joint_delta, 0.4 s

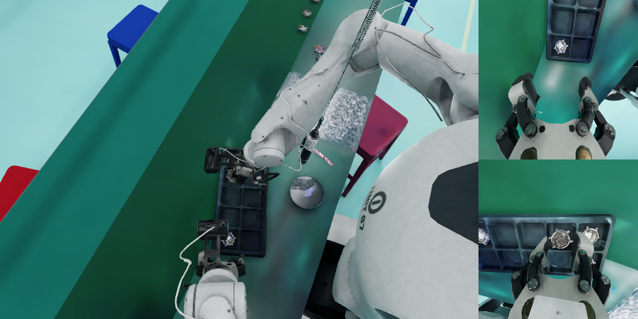R joints -15 -52 -21 -94 4 39 25, 421 -128 42, 38 15 -91, 35 -94 -1, 44. L joints 66 -46 -48 -117 46 -17 -69, 330 129 143, 18 -37 -91, -90 -44 0, 80. Camera 258 186 962, 16 -37 -92, -91 -41 0

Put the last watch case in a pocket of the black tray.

R494499499505498498493456 L500500500500500500500501
